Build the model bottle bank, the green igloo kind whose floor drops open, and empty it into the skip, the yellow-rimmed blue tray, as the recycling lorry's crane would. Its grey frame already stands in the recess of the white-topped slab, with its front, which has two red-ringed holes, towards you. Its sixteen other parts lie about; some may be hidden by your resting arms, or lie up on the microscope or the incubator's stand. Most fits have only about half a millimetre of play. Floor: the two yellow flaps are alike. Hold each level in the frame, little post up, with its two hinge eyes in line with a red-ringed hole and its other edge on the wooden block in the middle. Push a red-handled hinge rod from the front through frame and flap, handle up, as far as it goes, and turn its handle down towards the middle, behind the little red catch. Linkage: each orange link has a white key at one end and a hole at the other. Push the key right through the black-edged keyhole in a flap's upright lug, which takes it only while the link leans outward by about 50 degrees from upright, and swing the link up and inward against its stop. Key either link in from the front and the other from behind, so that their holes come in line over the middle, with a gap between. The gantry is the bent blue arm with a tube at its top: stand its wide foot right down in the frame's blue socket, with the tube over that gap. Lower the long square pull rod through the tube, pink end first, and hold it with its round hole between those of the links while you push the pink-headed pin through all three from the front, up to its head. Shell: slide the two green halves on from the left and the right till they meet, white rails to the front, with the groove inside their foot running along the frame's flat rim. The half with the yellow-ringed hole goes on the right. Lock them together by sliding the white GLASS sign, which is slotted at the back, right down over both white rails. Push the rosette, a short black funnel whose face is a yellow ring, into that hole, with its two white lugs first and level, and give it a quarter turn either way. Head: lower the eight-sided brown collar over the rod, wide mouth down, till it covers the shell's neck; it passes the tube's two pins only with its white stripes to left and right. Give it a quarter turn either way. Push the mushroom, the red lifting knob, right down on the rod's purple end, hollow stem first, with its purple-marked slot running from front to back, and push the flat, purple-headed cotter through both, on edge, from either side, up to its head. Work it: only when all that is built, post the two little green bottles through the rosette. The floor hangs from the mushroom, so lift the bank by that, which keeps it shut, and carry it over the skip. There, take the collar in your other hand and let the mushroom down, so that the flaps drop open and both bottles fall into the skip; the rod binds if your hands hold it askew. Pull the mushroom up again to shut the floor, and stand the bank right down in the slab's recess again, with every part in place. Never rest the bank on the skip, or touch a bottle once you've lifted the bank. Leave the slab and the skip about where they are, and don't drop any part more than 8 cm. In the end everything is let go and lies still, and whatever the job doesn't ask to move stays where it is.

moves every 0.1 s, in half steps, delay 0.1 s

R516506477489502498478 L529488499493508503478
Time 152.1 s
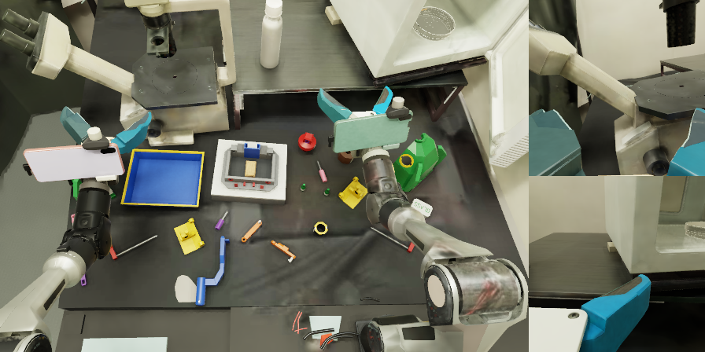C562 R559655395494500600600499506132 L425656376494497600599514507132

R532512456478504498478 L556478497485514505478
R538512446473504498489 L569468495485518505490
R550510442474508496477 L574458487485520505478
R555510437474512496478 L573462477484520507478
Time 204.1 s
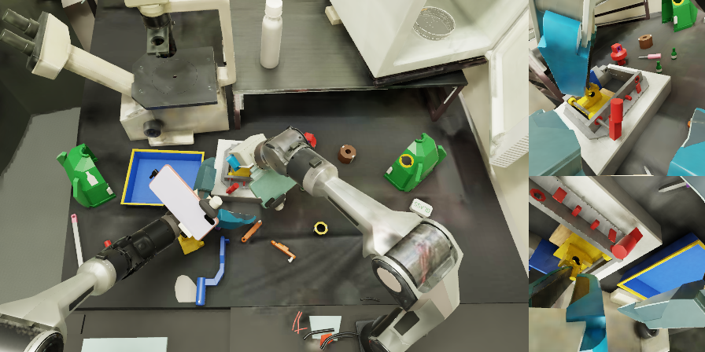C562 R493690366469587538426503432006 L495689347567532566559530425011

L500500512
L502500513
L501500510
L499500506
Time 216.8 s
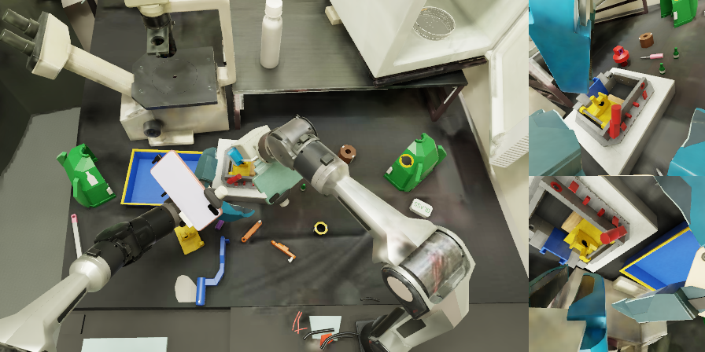C562 R495680364470588538426503433018 L495683349565539565555536424018

L497530517503496507504
L501536514
L504536509
L507530507
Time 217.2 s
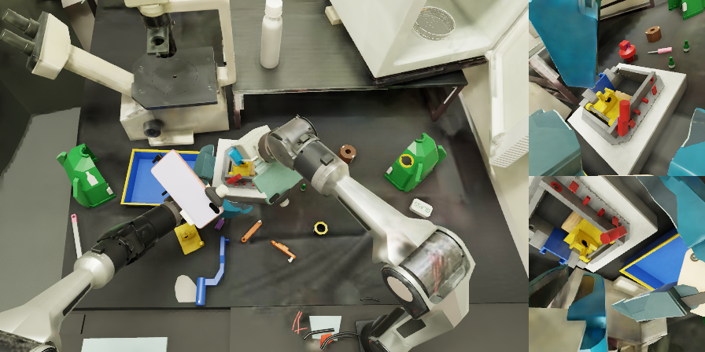C562 R495680364470588538426503433018 L493686352563539568555539427021

L513522506
L517516503
L517510506
L520508510
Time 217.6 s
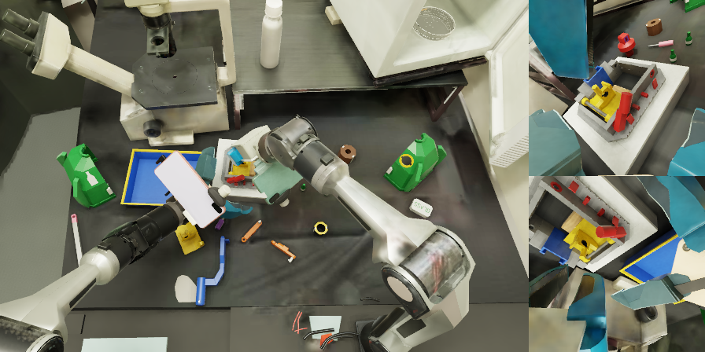C562 R495680364470588538426503433018 L494689353562540568555539426021

L517504510
L514498508
L511496505
L511496505
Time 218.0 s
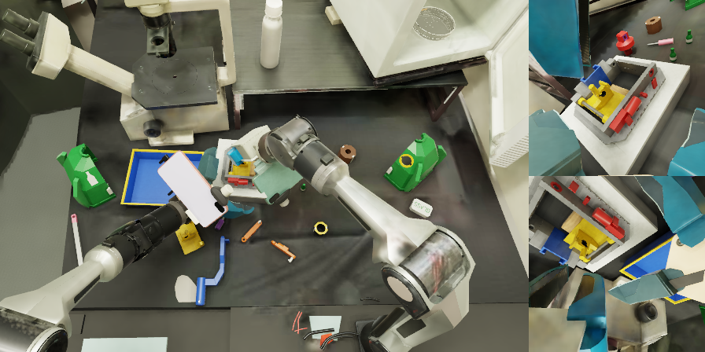C562 R495680364470588538426503433018 L494691353562541567555538426021

L511496505
L511496505
L511496505
L511496505
L508496502
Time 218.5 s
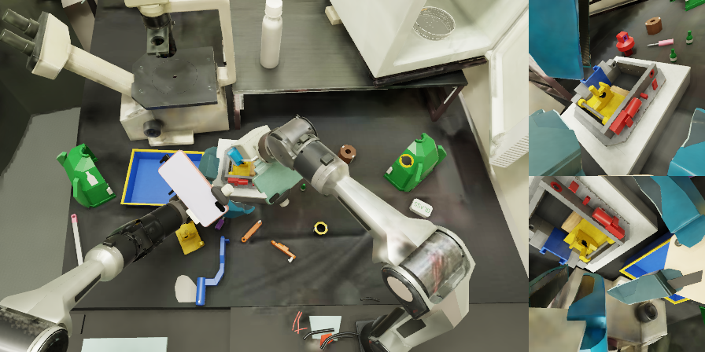C562 R495680364470588538426503433018 L495691354562541567555538426021

L506498501
hold
hold
hold
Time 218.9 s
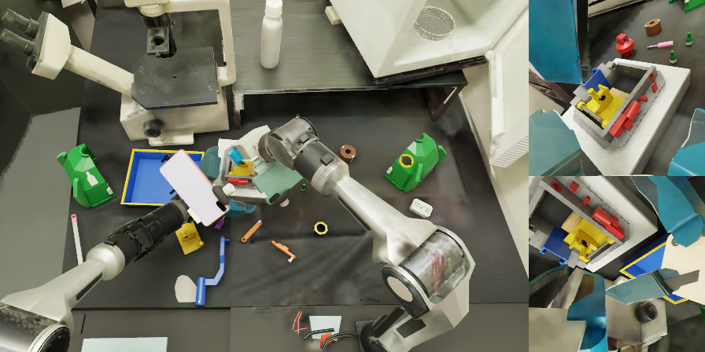C562 R495680364470588538426503433018 L496690354562540567555538426021

L500498500502500501495
L501498498502500501495
L500500500502500501492
L500500500500500500493
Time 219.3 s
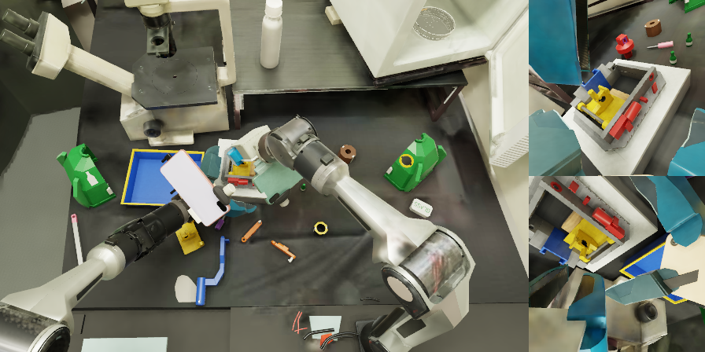C562 R495680364470588538426503433018 L496690354562540567555539426016

L498502499500500500494
L499502497500500500495
L499502497500500500495
L499502497500500500495
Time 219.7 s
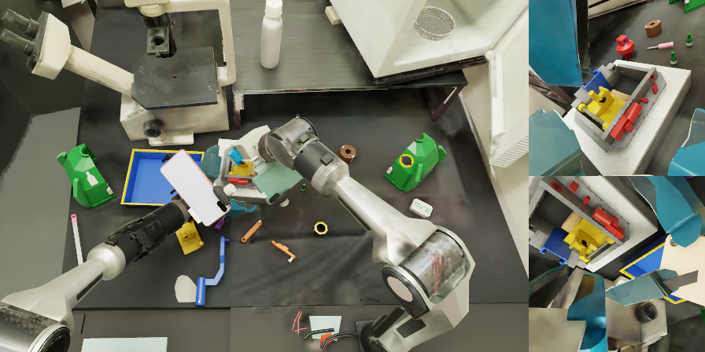C562 R495680364470588538426503433018 L496690354562539567555540426003

L499504497
L499504497
L499504497
L498506496497500501506
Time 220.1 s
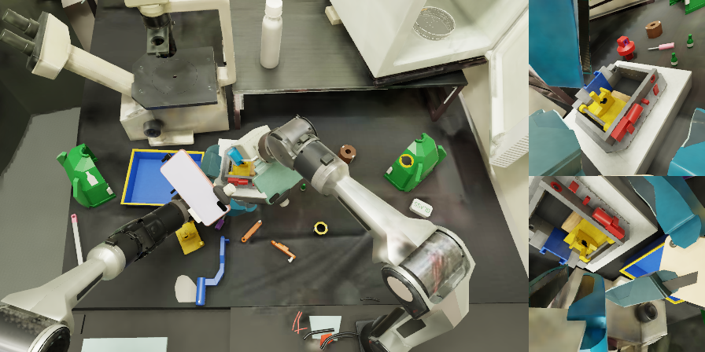C562 R495680364470588538426503433018 L496690354563539568555540426000

L498506496
L498506496
L498506496
L498506496
L497504498
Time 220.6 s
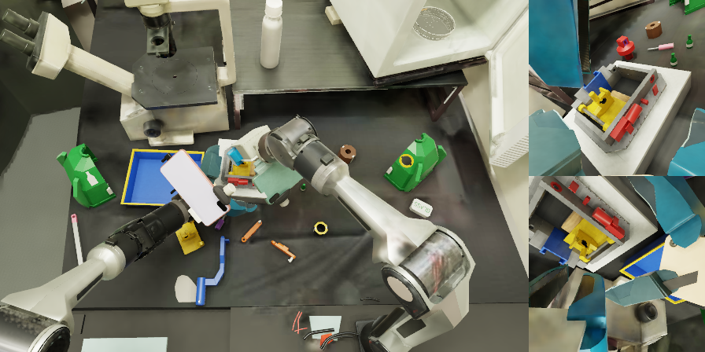C562 R495680364470588538426503433018 L496690354563539567555539426000

L497506498
L497504498
L497504498
L497504498
L497504498
L497504498
L497504498
L495498497
L493492493
L485486486
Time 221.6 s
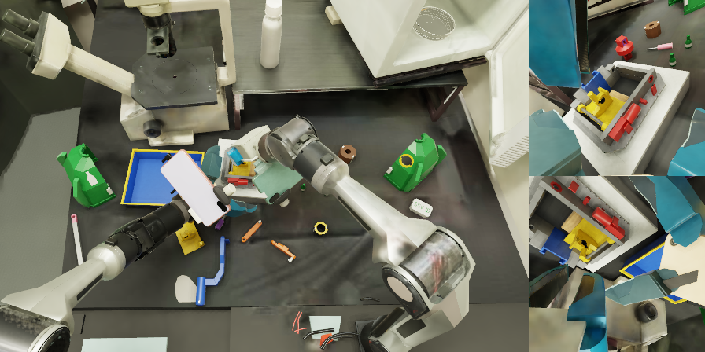C562 R495680364470588538426503433018 L496690354563539567555539426000

L478478482
L471478478
L468484476
R476486490500488500500 L448494470494486499500
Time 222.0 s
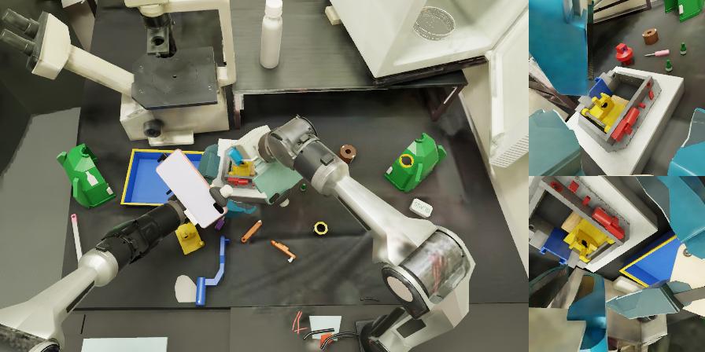C562 R495680364470588538426503433018 L495685351564538567554539426000

R453470478498476499500 L428500465493476493500
R442466472499470497500 L424506467491472492500
R437482461496466495500 L417508468490466489500
R437498457495464492500 L411506469490464489500
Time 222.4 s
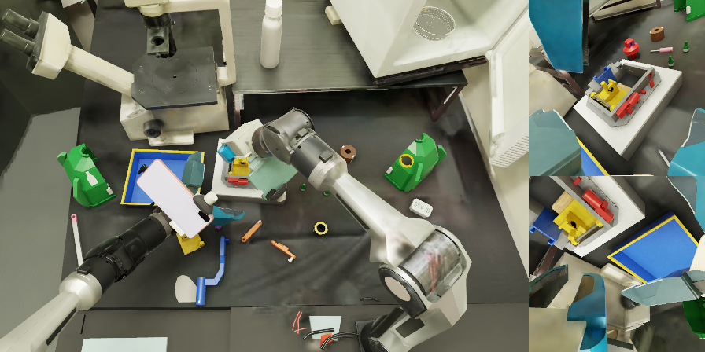C562 R488673362465586536434504425018 L487683346559538572562536430000

R446508462495468492500 L418508473492466490500
R445514459495466492500 L415510474492466490500
R442516457494464494500 L412514472490464489500
R447518460494468494500 L418514473492468490500
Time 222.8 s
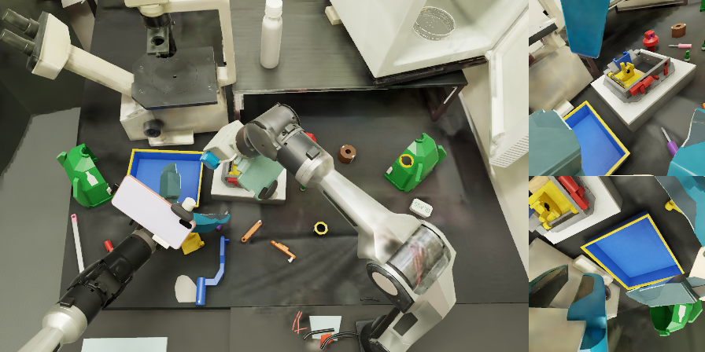C562 R479672356461588528448504414018 L475682341547537580576530442000

R444524458496466495500 L416516472492466490500
R443530455497464493500 L412516472490464489500
R450530460497468493500 L418516473492466490500
R447536456496466495500 L415516474492464490500
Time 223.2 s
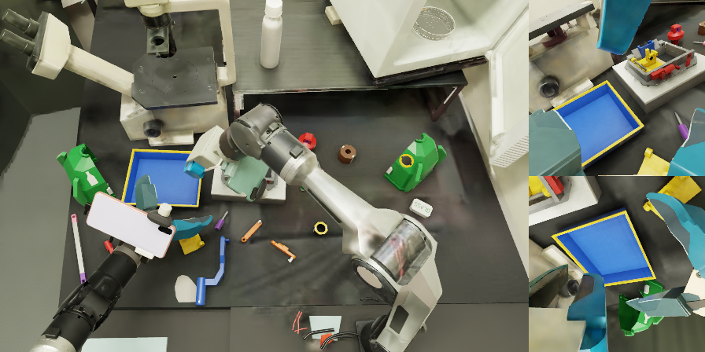C562 R469674350458588520465504406018 L462682338535537586586524455000

R444540454496464495500 L412516472490462489500
R451538458498468496500 L421516475491468492500
R447542453498466496500 L418512473490466489500
R444546449498464496500 L415508471490464489500
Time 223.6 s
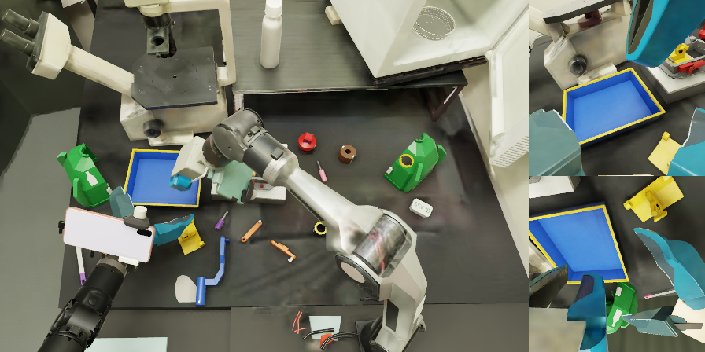C562 R461678344456589512482504402018 L450682334520538590594518472000

R452540456497468498500 L424508474490468489500
R453546450497466498500 L424500474490468489500
R451548446497464498500 L420486477490466487500
R457544452498468499500 L427478481491468488500
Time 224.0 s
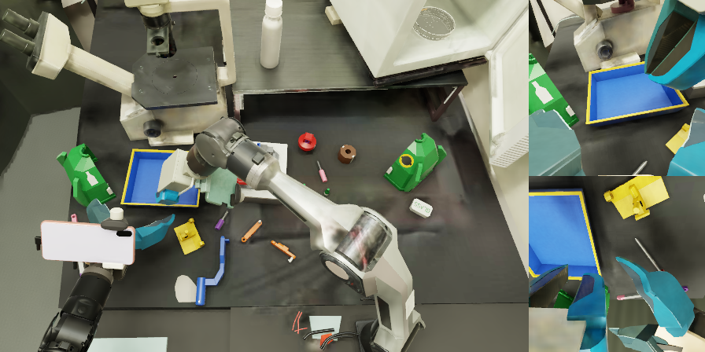C562 R452683337455589503500503400018 L439682331506541591598512488000

R458546450498468499500 L430466485491470488500
R457548448498466499500 L430460485492470490500
R455546451499466502500 L430456485492472490500
R457546448499466502500 L427456493490470489500
